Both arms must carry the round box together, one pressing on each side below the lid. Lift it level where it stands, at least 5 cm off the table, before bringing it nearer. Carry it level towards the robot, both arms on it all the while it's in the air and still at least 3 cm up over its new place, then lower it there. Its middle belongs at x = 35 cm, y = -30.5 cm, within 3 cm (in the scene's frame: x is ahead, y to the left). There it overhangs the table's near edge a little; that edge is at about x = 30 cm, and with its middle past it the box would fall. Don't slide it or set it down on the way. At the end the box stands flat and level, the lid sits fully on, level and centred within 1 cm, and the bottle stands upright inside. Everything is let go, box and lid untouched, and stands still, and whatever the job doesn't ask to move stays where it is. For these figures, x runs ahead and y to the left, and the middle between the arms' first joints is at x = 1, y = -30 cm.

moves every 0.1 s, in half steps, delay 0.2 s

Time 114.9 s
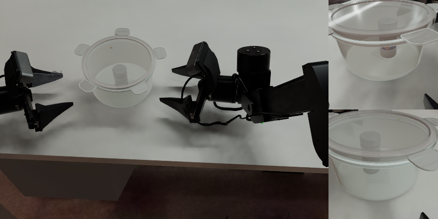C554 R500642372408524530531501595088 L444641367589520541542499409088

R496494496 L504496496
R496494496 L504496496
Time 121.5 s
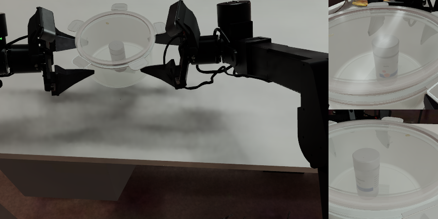C554 R488624378404524515516500599088 L459624375594521527528499404088

R479484486504494504500 L519486488504508498500
R479484486504494504500 L519486488504508496500
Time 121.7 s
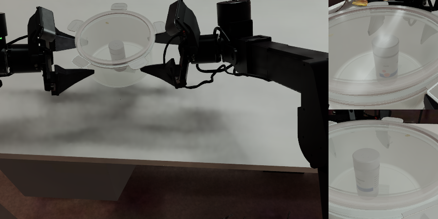C554 R488624378404524515516500599088 L459624375594521527528499404088

R479482486504492502500 L517484488504508496500
R478484484502492502500 L519484488506510497500
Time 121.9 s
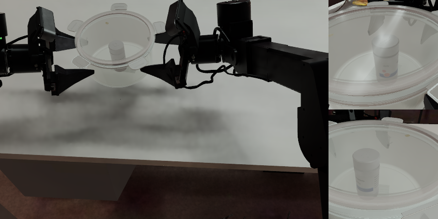C554 R488624378404524515516500599088 L459624375594522527528499404088

R478484484502492502500 L519486488506510497500
R478484484502494502500 L519486486506510497500
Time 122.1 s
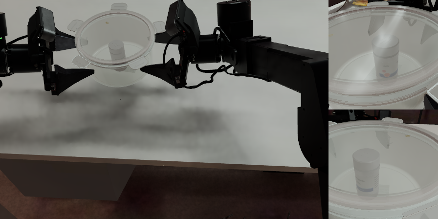C554 R488624378404524515516500599088 L459624375594521527528499404088

R478486484502494502500 L519486486506508495500
R478486484504492502500 L519486486506508495500
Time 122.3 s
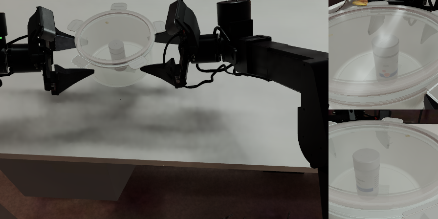C554 R488624378404524515516500599088 L459624375594522527528499404088

R478484484504492502500 L519486488506510497500
R478484484502494502500 L519484488504510498500
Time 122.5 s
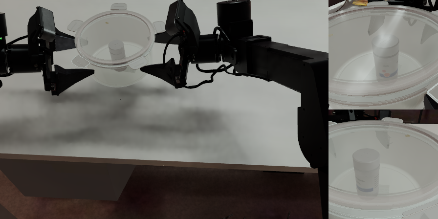C554 R488624378404524515516500599088 L459624375594521527528499404088

R478484484502494504500 L519484488504510498500
R479484486504492504500 L517486488504510496500
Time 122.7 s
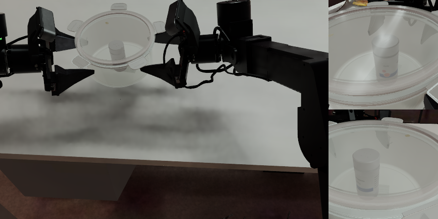C554 R488624378404525515516500599088 L459624375594522527528499404088

R479482486504492502500 L517486488506508495500
R478482484504492502500 L519484486506508495500
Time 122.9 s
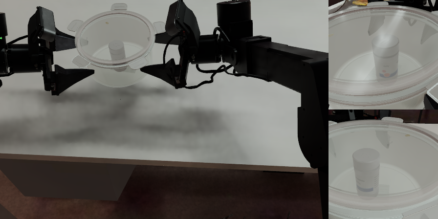C554 R488624378404524515516501599088 L459624375594522527528499404088

R478486484502492502500 L519486486504510498500
R478486484502492504500 L519486486504510498500
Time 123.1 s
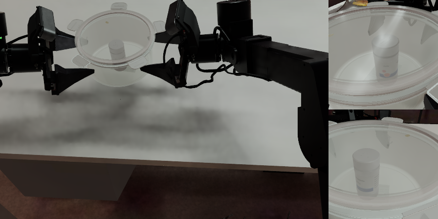C554 R488624378404524515516500599088 L459624375594521527528499404088

R478484484504492504500 L519486486504510498500
R478484484504492504500 L517486488506508495500
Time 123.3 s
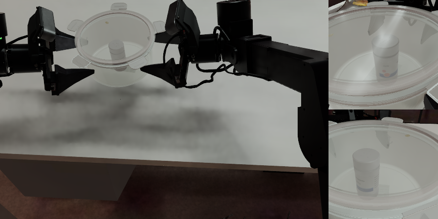C554 R488624378404525515516500599088 L459624375594522527528499404088

R478486484504492504500 L519486486506510495500
R478486484502492504500 L519486486504510496500
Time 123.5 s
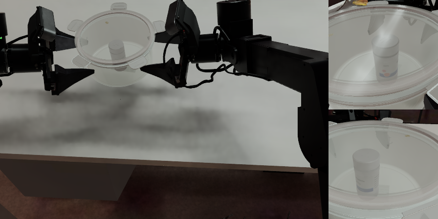C554 R488624378404524515516500599088 L459624375594522527528499404088

R478486484502492502500 L519486486504510498500
R478486482502492502500 L519486486504510498500
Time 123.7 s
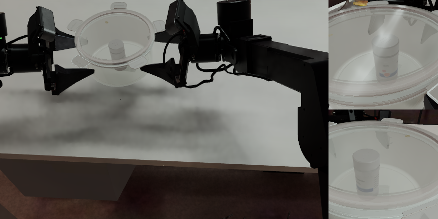C554 R488624378404524516516499599088 L459624375594521527528500404088

R478486484502492502500 L519486486504510496500
R478486484502494504500 L519486486506510495500
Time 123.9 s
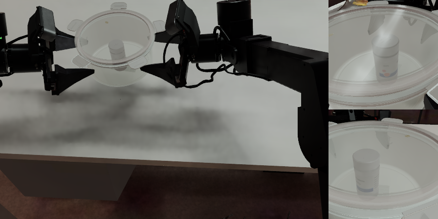C554 R488624378404524515516500599088 L459624375594522527528499404088

R478486484502494504500 L517484486506510495500
R478486484504492502500 L517486486504510496500
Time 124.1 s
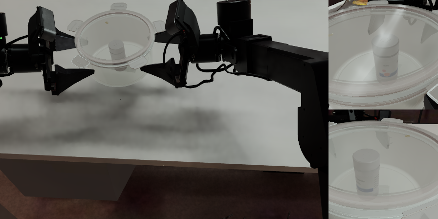C554 R488624378404524515516500599088 L459624375594522527528499404088

R478484484504492502500 L519486486504510496500
R478484484502492502500 L519486486504510496500
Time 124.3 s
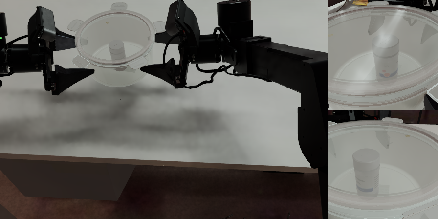C554 R488624378404524516516500599088 L459624375594522527528499404088

R478486484502492502500 L517486486504510496500
R478486484502492502500 L517486486504510496500
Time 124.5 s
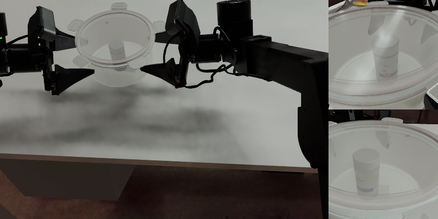C554 R488624378404524515516500599088 L459624375594522527528499404088

R478486484502492504500 L519486486506510495500
R478486484504492504500 L517486486504510496500
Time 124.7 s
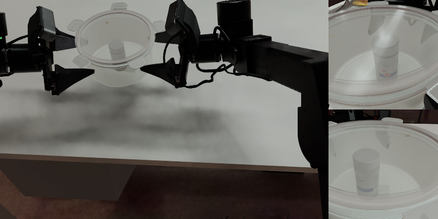C554 R488624378404524515516500599088 L459624375594522527528499404088

R478486484504492504500 L517486486504510496500
R478486482502492502500 L519488486504510498500
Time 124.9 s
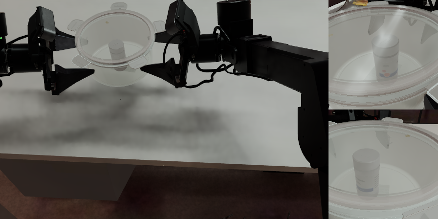C554 R488624378404524516516500599088 L459623375594521527528500404088

R478486484504492502500 L519486486504510496500
R484488473502494502500 L522486478504510496500
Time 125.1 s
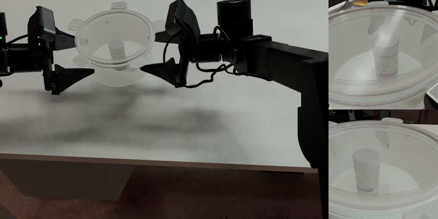C554 R488624378404524516516500599088 L459624375594521527528500404088

R489486465502496504500 L528486471504512496500
R503486446504498504500 L540486452506516495500
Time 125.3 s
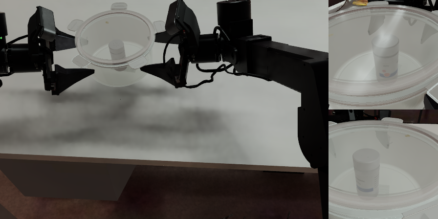C554 R488624377404525516516500599088 L459624375594522527528499404088

R512484431506500503500 L551482439508518497500
R517484424506502503500 L554482435508518497500
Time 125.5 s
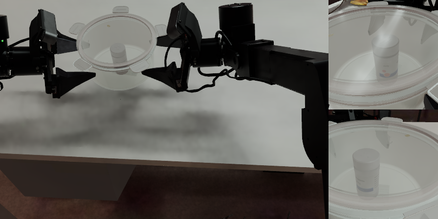C554 R490625375405525517518501598088 L460624372594522526527498404088

R519484424506502503500 L554482433506518495500
R505484445506500503500 L542484452506516495500
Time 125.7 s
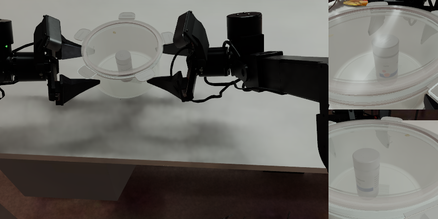C554 R494625367405525521521501598088 L465624366595522522523499403088

R505484445506498503500 L542482450506516495500
R512488433506500503500 L547484440506518495500
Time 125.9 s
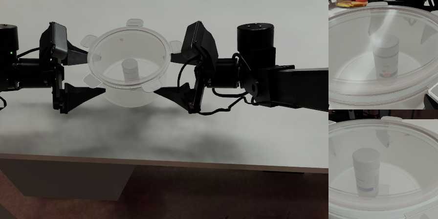C554 R497625362406525523524501597088 L468624362596522519520499402088

R507486445504498504500 L542484450506516495500
R507486447506498503500 L542484450506516495500
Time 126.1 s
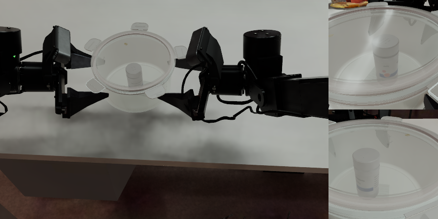C554 R500625357407525526527501596088 L470624358596522517517499402088

R512488435506500501500 L547484438504518496500
R507488445 L542484448504516496500
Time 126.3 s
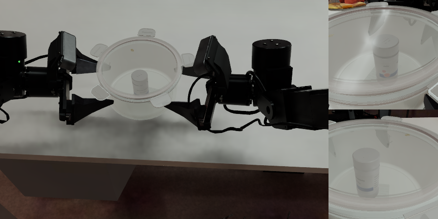C554 R502625354407525527528500596088 L472624356596522515516500401088

R507488445506498503500 L542484448505516493500
R514492434506500503500 L547486438505518493500
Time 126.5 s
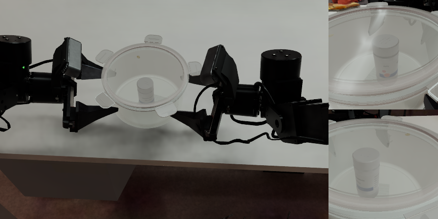C554 R504625349408525530531501595088 L475624351597522513513499401088

R507490447504498504500 L542484448504516496500
R506502451506498503500 L538496452504514496500
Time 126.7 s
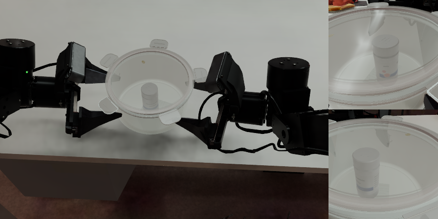C554 R507625345409525532533500594088 L477625347597522511511500401088

R511518443506498503500 L543512444504516496500
R504536455504496502500 L536532455504514496500
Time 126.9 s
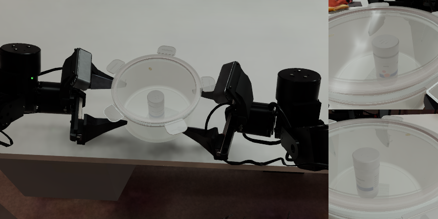C554 R510626340409524535536500593088 L480625343597522508508500400089

R492538479506494501500 L524536474503512494500
R485534487508492503500 L516532482503510494500
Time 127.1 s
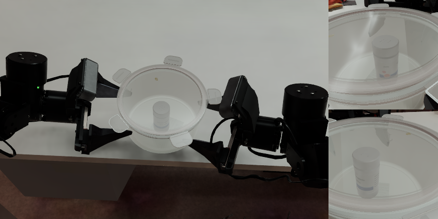C554 R512629336410525536538501593088 L482628340597522506507500400089

R483514489508492503500 L515512483505510493500
R483508489506492503500 L515506483503510494500
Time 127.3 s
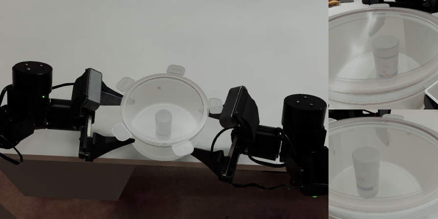C554 R512635335410525537538501592088 L483634340597522506506500400089

R483512489504490502500 L515510483502510496500
R485516487502490502500 L515512483500510496500
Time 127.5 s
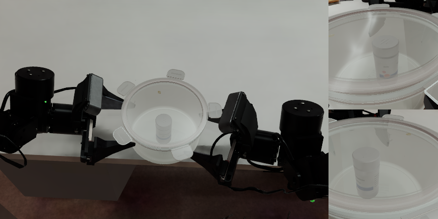C554 R512637336410524537538500592088 L483635340597522506506500400089

R483510489502490504500 L515508483502510496500
R483506489504490504500 L515504483501510494500
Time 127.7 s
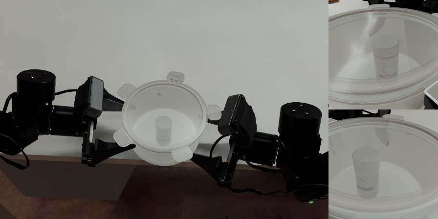C554 R512640336410525537538501592088 L483638340597522506506499400089

R483504487504492504500 L515502483501510494500
R483502487504492504500 L515502483501510494500
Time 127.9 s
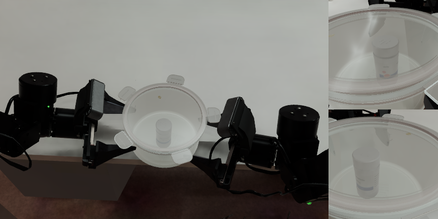C554 R512641336410525537538502592088 L483640340597522506506499400089

R483504487504490504500 L514504481500510496500
R483502487502490502500 L514500481500510496500
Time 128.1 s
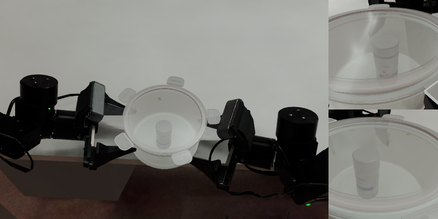C554 R512642336410525537538501592088 L483641340597522506506499400089

R483500485500490502500 L514498481498510496500
R483500485500492502500 L514498479498510496500
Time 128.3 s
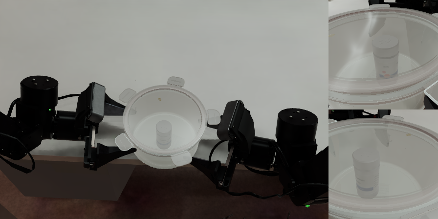C554 R512643336410524537538500592088 L483641340598521506506500400089

R483500485498490502500 L514498479498510496500
R483500485498490502500 L514498479496510498500
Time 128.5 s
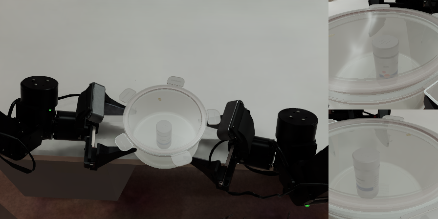C554 R512643336410524537538499592088 L483641340598521506506501400089

R482500484498490502500 L514496479498510498500
R482500484498492502500 L514498477496510498500
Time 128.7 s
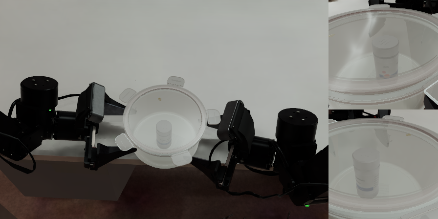C554 R512643336410524537538499592088 L483641340598521506506501400089

R482500484498492502500 L514498477496510498500
R482500484498490502500 L514498477498510498500
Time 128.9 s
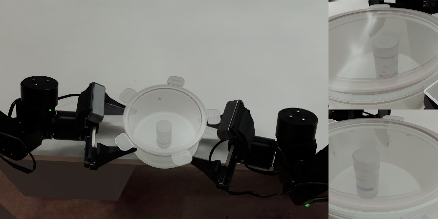C554 R512643336410524537538499592088 L483641340598521506506501400089

R495500488498490502500 L503498486496510498500
R507500493498490502500 L493498495496510498500
R519500488498494502500 L479498492496506498500
R529500483500502500500 L469498493500500498500
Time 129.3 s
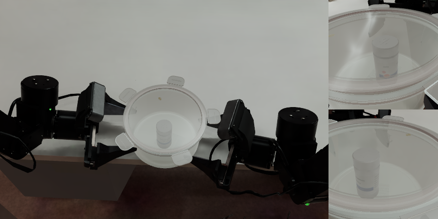C554 R513642336409523535536501593088 L483641340598521504504499400089

R544494476500514500500 L451490494502488500500
R550486475500518500500 L446482497502480500500
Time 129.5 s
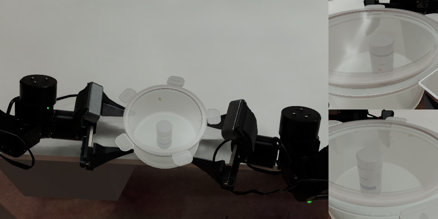C554 R515642335409523535536501593088 L480642339598520503503497400089

R539486484502516500500 L460482500504484500500
R535478483500524500500 L460474500504476500500
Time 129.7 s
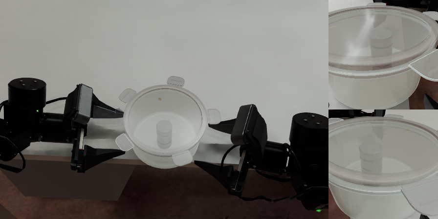C554 R520641332411523540541501591088 L475640338598520508509498400089

R542466474498534498500 L451464492502466500500
R534464481500532498500 L460462498502466500500
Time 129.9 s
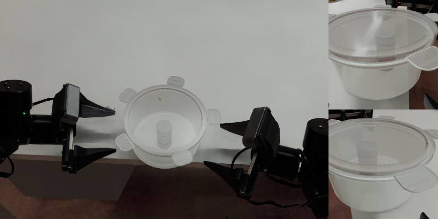C554 R523640331413523544545500589088 L472639338597520512513498401089

R525476490498526500500 L474470502500472500500
R514494495496516500500 L488486503500484500500
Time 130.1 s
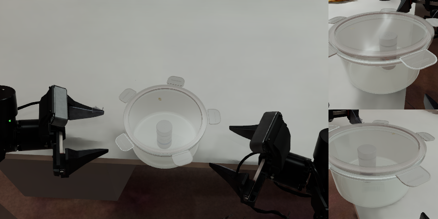C554 R527634328419522555556499583088 L467634336595520525526499403089

R506500499498508500500 L494494505500492500500
R502504502 L498498504
